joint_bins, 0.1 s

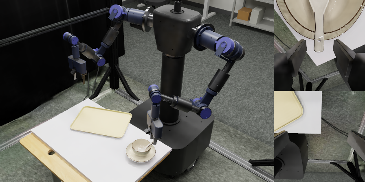R joints 119 -69 -67 -104 14 138 -5, 423 -474 199, 2 1 -100, 0 -100 -1, 90. L joints 57 93 -69 -87 -12 117 -11, 465 252 100, 1 -1 -100, -50 -87 1, 41. Camera 1499 1040 1343, -62 -55 -56, -67 75 0

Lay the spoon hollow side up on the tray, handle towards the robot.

128 128 128 128 128 128 128 254 128 128 128 128 128 128 128 113
